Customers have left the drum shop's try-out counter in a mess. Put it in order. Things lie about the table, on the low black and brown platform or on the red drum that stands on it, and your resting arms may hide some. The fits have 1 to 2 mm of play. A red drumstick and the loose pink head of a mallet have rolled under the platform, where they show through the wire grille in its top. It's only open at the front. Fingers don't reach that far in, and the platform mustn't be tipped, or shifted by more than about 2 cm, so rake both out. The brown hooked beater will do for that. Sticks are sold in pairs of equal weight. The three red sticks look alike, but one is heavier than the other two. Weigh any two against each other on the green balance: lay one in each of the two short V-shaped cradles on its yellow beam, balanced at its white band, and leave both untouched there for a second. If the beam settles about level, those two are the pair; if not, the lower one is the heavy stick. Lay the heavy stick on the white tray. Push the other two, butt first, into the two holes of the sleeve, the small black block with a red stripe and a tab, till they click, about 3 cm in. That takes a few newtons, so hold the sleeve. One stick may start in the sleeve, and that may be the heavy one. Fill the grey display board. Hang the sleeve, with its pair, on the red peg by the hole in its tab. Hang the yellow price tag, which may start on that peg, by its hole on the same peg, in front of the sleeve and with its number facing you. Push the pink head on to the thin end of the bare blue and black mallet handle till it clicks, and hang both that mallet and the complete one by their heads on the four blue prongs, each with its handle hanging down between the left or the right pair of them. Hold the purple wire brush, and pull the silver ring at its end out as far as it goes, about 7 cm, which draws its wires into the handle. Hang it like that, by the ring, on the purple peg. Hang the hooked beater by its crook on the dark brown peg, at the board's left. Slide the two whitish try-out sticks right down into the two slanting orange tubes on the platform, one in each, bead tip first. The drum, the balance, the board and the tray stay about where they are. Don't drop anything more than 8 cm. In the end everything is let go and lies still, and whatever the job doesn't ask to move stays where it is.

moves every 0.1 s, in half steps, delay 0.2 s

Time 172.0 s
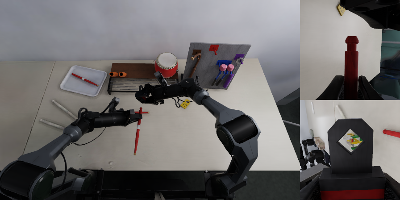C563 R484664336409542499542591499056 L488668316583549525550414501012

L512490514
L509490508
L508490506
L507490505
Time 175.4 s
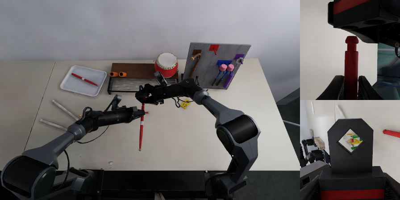C563 R484664336409542499542591499056 L490666320583545533548413497012

L496504495
L496504495
L498504494
L496504495
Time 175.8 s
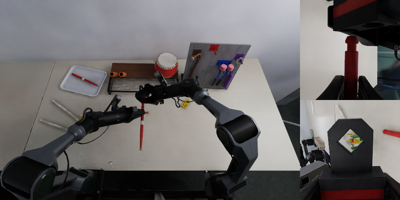C563 R484664336409542499542591499056 L490666320583545534548413497012

L496504495
L496506495
L496504495
L496504495
L496504495
L496504495
L496504495
L497504497
L499504498
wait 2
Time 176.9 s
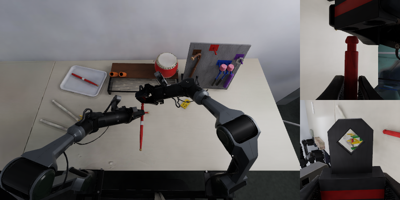C563 R484664336409542499542591499056 L490666320582545535549413497012

L500502506
L499502514
L498502520
L499500527
L500498531
L500498537
L500498537
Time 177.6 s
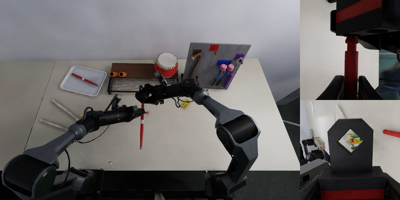C563 R484664336409542499542591499056 L490667323582546535550413497012

R498498494 L500496540
R493498480496494501490 L494494536499498498490
R489498465493488501490 L489494533500494500490
R483498449491482502490 L483494538503488500490
